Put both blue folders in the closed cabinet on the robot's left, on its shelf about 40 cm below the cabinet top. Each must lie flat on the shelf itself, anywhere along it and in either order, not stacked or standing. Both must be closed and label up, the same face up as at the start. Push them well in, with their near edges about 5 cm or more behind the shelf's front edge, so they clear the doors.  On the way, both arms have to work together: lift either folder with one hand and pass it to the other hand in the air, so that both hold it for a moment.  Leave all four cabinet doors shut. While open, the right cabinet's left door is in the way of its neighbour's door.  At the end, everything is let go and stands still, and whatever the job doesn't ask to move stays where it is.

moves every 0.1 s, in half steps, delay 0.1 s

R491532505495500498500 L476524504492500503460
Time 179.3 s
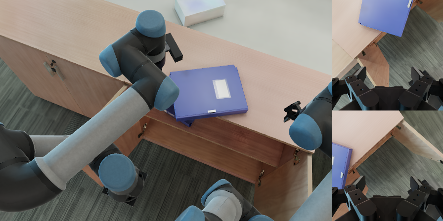C566 R604727327498600500545501411085 L490725375500600501542501409085

R481566511492502494500 L453546510487502505460
R466620518486502490500 L412584516475502507460
R452664526480504486500 L380616521465502508490
R440696528479504482500 L357640521456502507463
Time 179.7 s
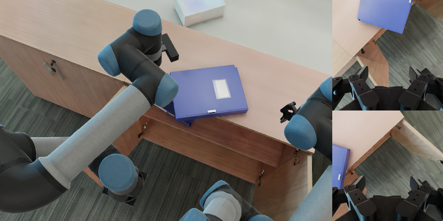C566 R601736329501600497544497410085 L483731377498600495541497409062

R432714528479506478500 L342654520451502507478
R425722527481506477500 L335660518449502501493
R419726524485508476500 L331664515448502497495
R414726522487508475500 L331666513451504492500
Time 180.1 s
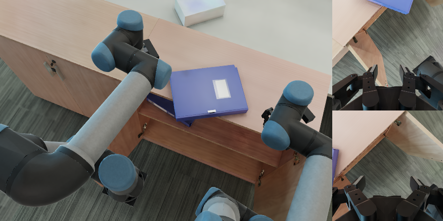C566 R594761334509599489541486410085 L465749380495597476541480411040

R411726519491508474500 L331666513451504488500
R408724516495510474500 L331666513456504484500
R405724514499510473500 L333666514459506480500
R403722513504510475500 L334666516465506478500
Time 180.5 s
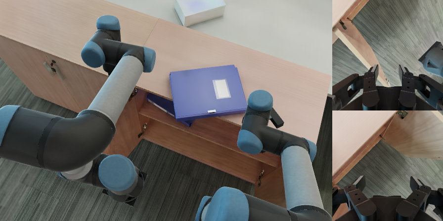C566 R584788337519597485536479409085 L445768383499591458538461416040

R400720512507510476500 L333666519469506477500
R398720513511510477500 L335668520473506478500
R396718513515508478500 L336668522477506476500
R395716520522506479500 L347676516479504471500
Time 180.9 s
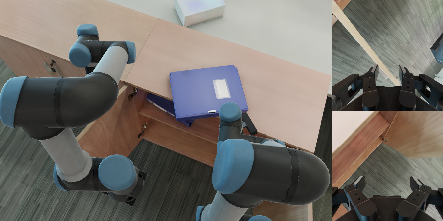C566 R572814341529595488530479407085 L425788386506584447531448421040

R394714529527504480500 L357684510480502469500
R395706552535498484500 L386698496480496462500
R396700571541492483500 L411710483480488456500
R397686598548484485500 L451720470479480448500
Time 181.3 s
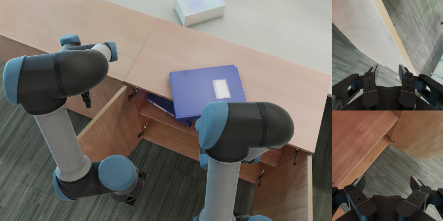C566 R559839346536593499528488405085 L409810387517578440524438425040

R398674619552476486500 L484724461477472442500
R396658638557470486500 L506696462481472447500
R395644654560464485500 L520668466484472455500
R390628664565460486500 L519616474489480468500
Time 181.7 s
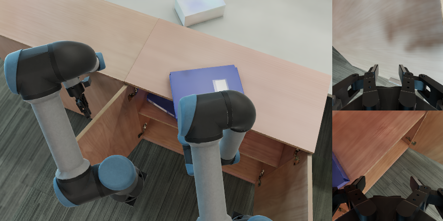C566 R547859362540588524537508408085 L407835383539567437516427433040

R386616670567456485500 L515572482493486479500
R383604673568454482500 L509540488496492489500
R380594676570454482500 L506520494498496494500
R379580680565456481500 L502510495
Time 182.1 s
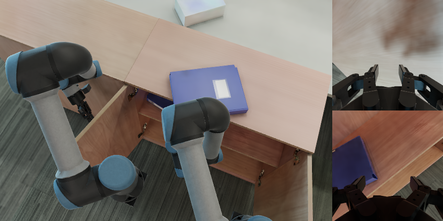C566 R533873384538575555555529422085 L408843382548562438514425436040

R378570683563456480500 L502506495
R380558689557458480500 L501504497
R384548694550460480500
R396540693539464480500
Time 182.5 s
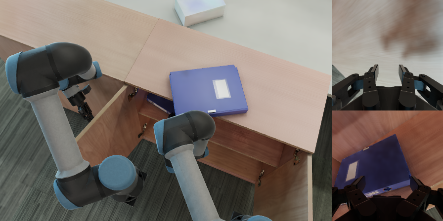C566 R518881408531554578570542443085 L408844381549561438513424436040

R408534691531468480500
R442534667521476486500
R471536642511484490500
R495538606506490494500
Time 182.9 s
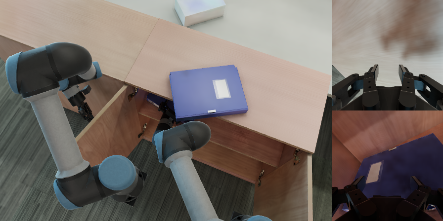C566 R508884430524542588579544457085 L408844381549561438513424436040

R510540575503496497500
R512534547
R511530526
R508522512
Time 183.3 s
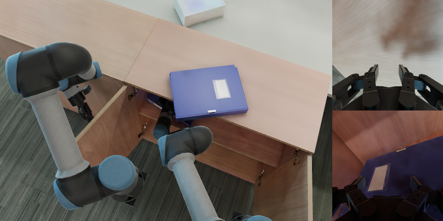C566 R509888439523540589580544460085 L408844381549561438513424436040

R505518502
R504514499
R503512497
R503510497
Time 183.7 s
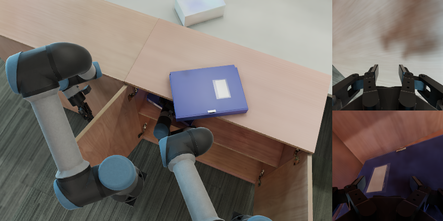C566 R509889440523540589580544460085 L408844381549561438513424436040

R503510497
R503508497
R503508497
R503506497
R503506497
R501506497
R501506497
R501508497
R501512497
R500512487
R499510479
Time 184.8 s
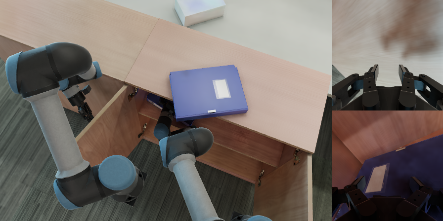C566 R509889440523540589580544460085 L408844381549561438513424436040

R499510460
R496508442
R493506426
R492502418
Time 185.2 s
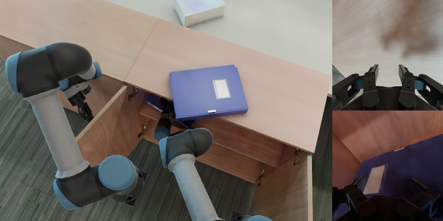C566 R510891436523540589580543459085 L408844381549561438513424436040

R492500412
R491500408
R490500406
R490500406
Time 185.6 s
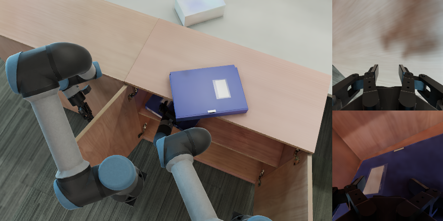C566 R509891426523540589580543459085 L408844381549561438513424436040

R492500422
R493500439
R490476455501498504500
R488454466503494508500
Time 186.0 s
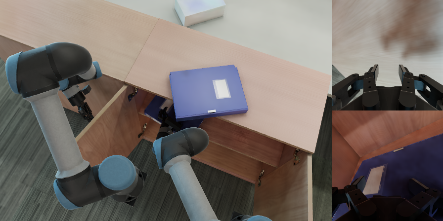C566 R508890417523540589580543459085 L408844381549561438513424436040

R470436456517484530500
R453422445530476549500
R444424420542470572500
R441428400550466586500
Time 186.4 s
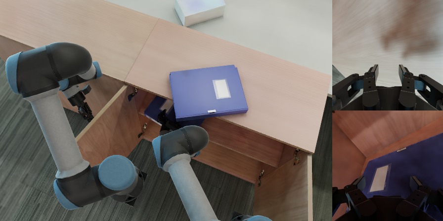C566 R505884411512536593576556468085 L408844381549561438513424436040

R454446381548466595500
R465468366545468599500
R491508367531476593500
R515542374518482587500
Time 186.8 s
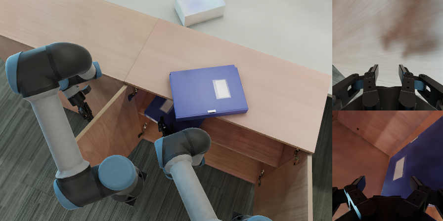C566 R499879397489517598550586491085 L408844381549561438513424436040

R555588392506494578500
R586622406498504573500
R611626435504512566500
R628618459512518559500
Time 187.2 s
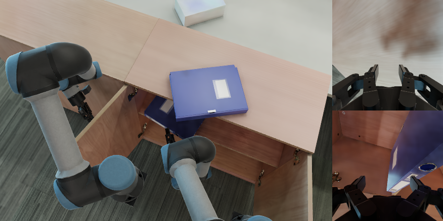C566 R506890385483509598520598494085 L408844381549561438513424436040

R604584501513518544500
R576554535513514531500
R543528550509510518500
R520512557506506511500
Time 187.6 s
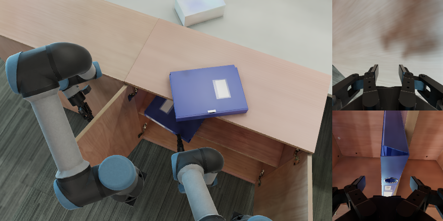C566 R518900385489502599502600499085 L408844381549561438513424436040

R509504543504502505500
R502500529
R502500516
R501498508
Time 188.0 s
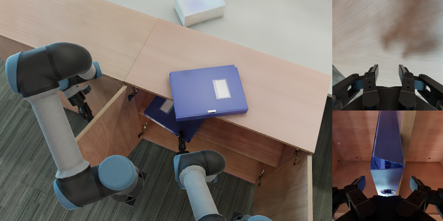C566 R519901390490500599500600500085 L408844381549561438513424436040

R499498504
hold
hold
hold
R500498500500500500460
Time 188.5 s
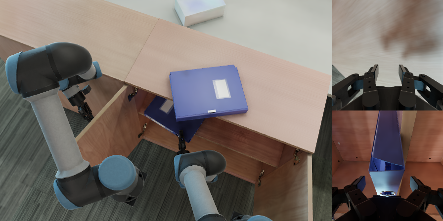C566 R519901391489500599500600500085 L408844381549561438513424436040

R500496500500500500460
R500496500500500500460
R500496500500500500460
R499496503500500500460
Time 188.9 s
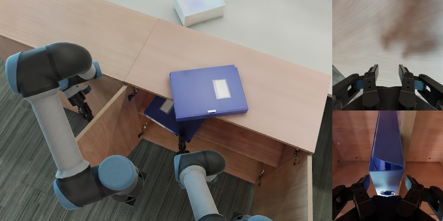C566 R519901391489500599500600500054 L408844381549561438513424436040

R499496503500500500460
R499498503500500500460
R500498500500500500460
R498488488500500500467
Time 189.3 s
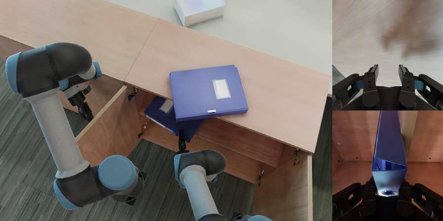C566 R519901391489500599500600500034 L408844381549561438513424436040

R498476475500500500466
R493452450499498498466
R487430426499494496466
R478404395492484490490
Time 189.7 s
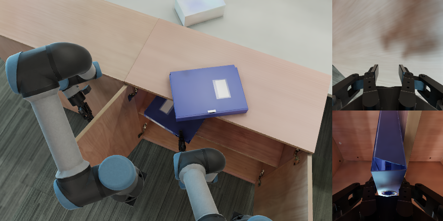C566 R519897387489501599500600499034 L408844381549561438513424436040

R469382371488476483490
R458372345482468472490
R450368327477462464490
R439372316477456453490
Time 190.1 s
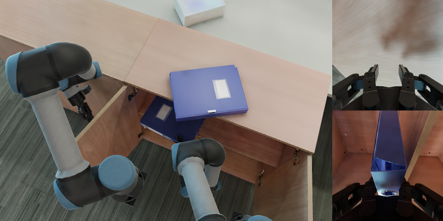C566 R515884371480508598509599494034 L408844381549561438513424436040

R428374309478454444490
R415366318487446434490
R406358330496440427490
R407342350511434422490
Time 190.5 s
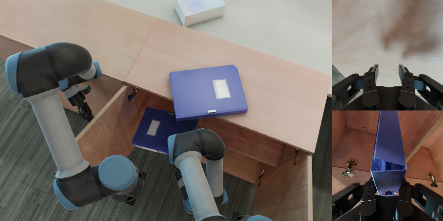C566 R506869349464523591534594490034 L408844381549561438513424436040

R412328370525430419490
R436312395540432416490 L506498492500496500500
R458300417553436416490 L510498486499494498500
R484288448561448427490 L519496476499490498500
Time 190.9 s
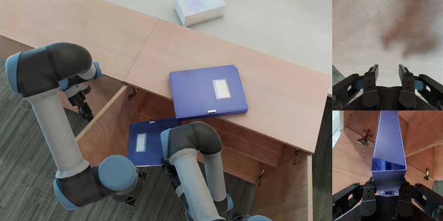C566 R497848335449529581563576513034 L409844381549561438514424436040

R506276475565460439490 L525496470499488498500
R524272507561478468490 L529494468499486498500
R535270532555494493490 L532494470497486499500
R546274558541506526490 L539494465497484499500
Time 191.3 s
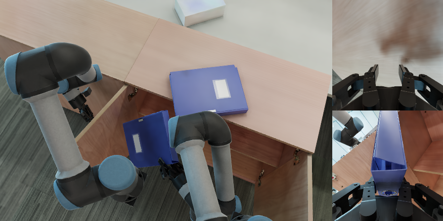C566 R497821333442520579574554541034 L412843378553560440516424437040

R553280577529516553490 L544492463497482499500
R561292600516520575490 L561490455497476499500
R567304617504520590490 L577488447497472499500
R569324641494522591490 L602486441497464497500
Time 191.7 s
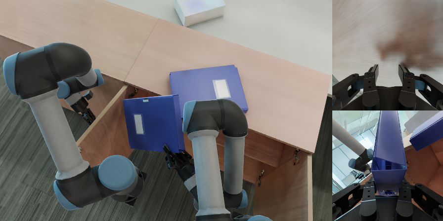C566 R504795343446498584563565543034 L418843373558559444520423440040

R569340660485524590490 L622484438497458497500
R570360679479528584490 L653482442496450495500
R568376692472532578490 L674480447497444492500
R572392704470536570490 L692478462497438492500
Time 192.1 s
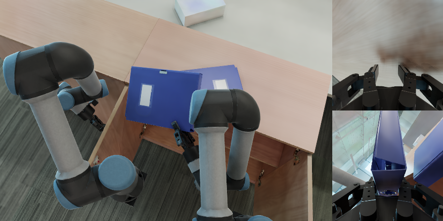C566 R512776362458486590538587532034 L433842366568558454530422445040

R574406709466540565490 L704474477497436491500
R580420714464546561490 L696474497497438491500
R584430714464550559490 L684472511497442491500
R577446687469546549490 L662474521497448491500
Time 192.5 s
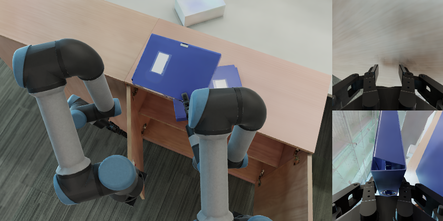C566 R521766388478491597517598513034 L457840364579556473541421455040

R566456657472540542490 L646476529497454491500
R546470607482528528490 L626478534499460490500
R528480567489518517490 L615480538499462492500
R515488537495510510490 L604482544499464492500
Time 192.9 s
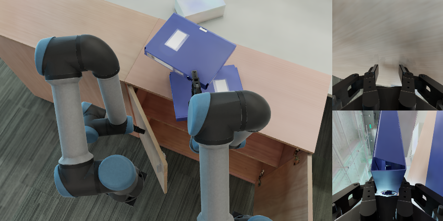C566 R529761405494499600502600501034 L474838369584553489547419464040

R507494519498504505490 L600484548497464492500
R501496510 L597484559497464492500
R500498506 L598484567499462492500
R499498504 L589484572499462492500
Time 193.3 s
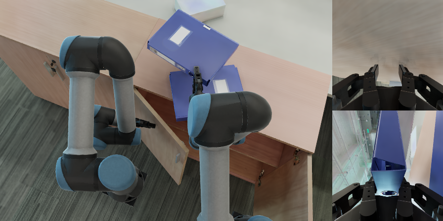C566 R530761407496500600500600500034 L485836376586551502550418472040

L582486575499464492500
L532488548500472494500
L486492520501480496500
L454496497501488496500
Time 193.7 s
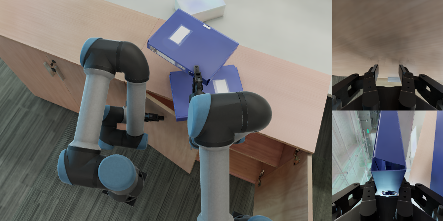C566 R530760408496500600500600500034 L493834384586549514551417479040

L436500482499492498500
L447502481
L462502484
L480500490
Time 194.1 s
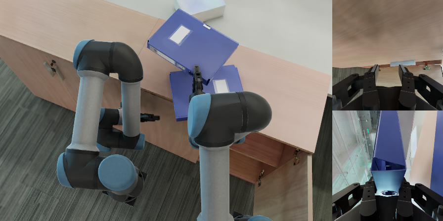C566 R530760408496500600500600500034 L486834382586548516551416480040

L490498495
L495498498
hold
hold
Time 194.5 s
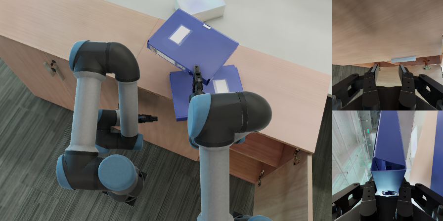C566 R530760408496500600500600500034 L485834382586548517551416481040

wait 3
L476512517506496506500
L449524535513490512500
L405542561521484522500
L369556585530478530500
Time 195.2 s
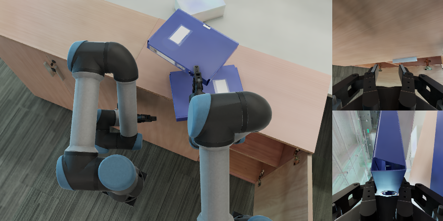C566 R530760407496500600500600500034 L481836384584550520554418479040

L340562599535474534500
L319562606540474535500
L307556608541474532500
L301550608542476530500
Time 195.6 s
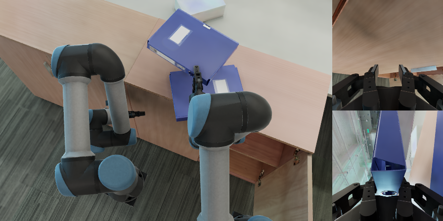C566 R530760407496500600500600500034 L463843395574556536566429474040

L296544606542478530500
L291540605542480528500
L289536600542480528500
L286534597542482528500
